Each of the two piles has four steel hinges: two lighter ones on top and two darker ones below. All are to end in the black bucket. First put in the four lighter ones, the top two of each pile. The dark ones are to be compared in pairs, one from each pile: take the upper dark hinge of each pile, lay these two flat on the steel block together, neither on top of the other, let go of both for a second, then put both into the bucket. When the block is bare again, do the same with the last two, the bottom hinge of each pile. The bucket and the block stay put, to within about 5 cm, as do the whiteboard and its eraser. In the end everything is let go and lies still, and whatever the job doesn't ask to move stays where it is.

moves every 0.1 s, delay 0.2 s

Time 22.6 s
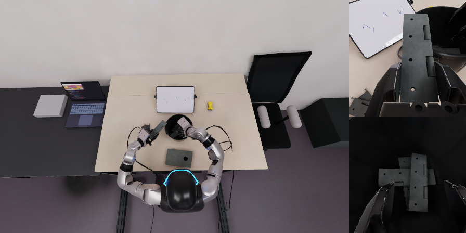C565 R511735337459576551577499564055e558704288 L475723329564539566572500431037e434719261

R535477470512505511500 L558515505488495510490
R544485465507507508500 L552518506486495512490
R550489462504508505500 L532528506481496518490
R550489463504507505500 L518537505476498522490e533473526
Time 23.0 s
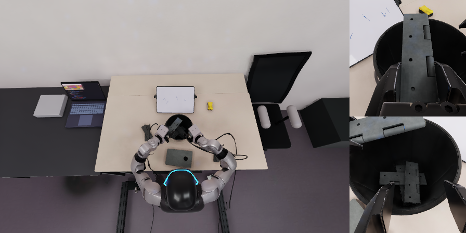C565 R522728329452558566581499559055e574710274 L499723333558549565575499434037e448721278

R548491465505507504500 L505545505474498524490e523467520
R548493469507508503500 L505548504474499523490
R547504477509509501500 L504545502478500518490
R548520480507509499500 L501540503484500515490
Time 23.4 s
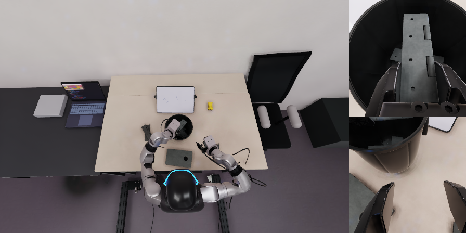C565 R541730315457557570587504549055e584711251 L506734335542576549577499436037e461713288

R548536480503510496500 L496529504491499511490
R547545479501510494500 L498519503495500508490
R544547480501509495500 L499508503499500505490
R541550479500507496500 L501502502501501503490
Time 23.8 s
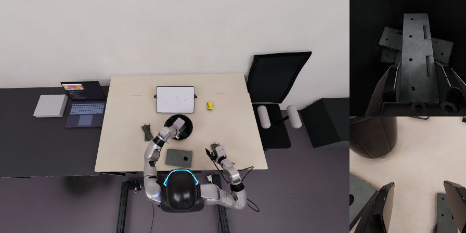C565 R557739306465553577592505539055e580721232 L507746335530590532578497437037e469707291

R532541482499505496500 L501499502502501502519e500492501
R523531484498503497500 L502498502502501502519e500491501
R512517489 L503499499500502501514
R506509492 L503502498
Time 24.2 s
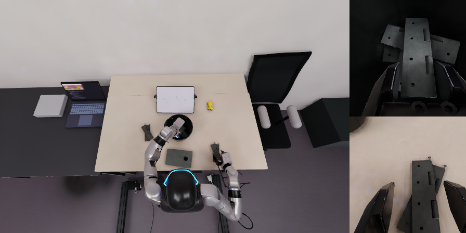C565 R569754301474553581595502530055e574724221 L506747336527591532578499438046e470706291

R502505493 L502490501504501498500
R501504493 L501479505509499495500
R501503494 L505461502518501485500
R501503494 L506451498524502479500
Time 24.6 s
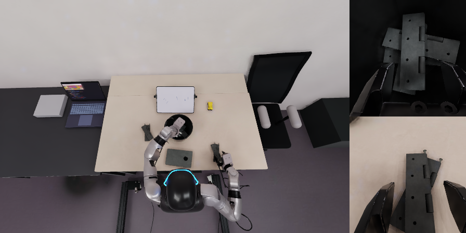C565 R571756300475553581596501529055e573725220 L507747336527591533578500437054e469704291

R501502496 L501446495528500476500
R501500497 L498447492529498476500
R500500499 L477462493522486483500
R501499500 L459474496516475489500
